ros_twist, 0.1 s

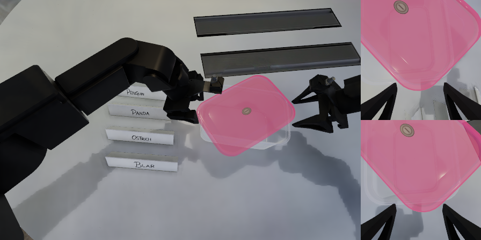R 474 -314 121, 11 53 -84, 97 -23 -1, 66. L 486 -52 118, -14 -53 -84, -97 25 1, 67. Camera 271 2 562, 39 -2 -92, -1 -100 2

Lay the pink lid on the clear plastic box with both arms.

right_twist: {linear: {x: -0.049, y: -0.064, z: 0.100}, angular: {x: 0.00, y: -0.06, z: 0.03}}
right_gripper: {position: 0.065}
left_twist: {linear: {x: -0.053, y: 0.071, z: 0.094}, angular: {x: 0.00, y: 0.00, z: 0.00}}
left_gripper: {position: 0.066}
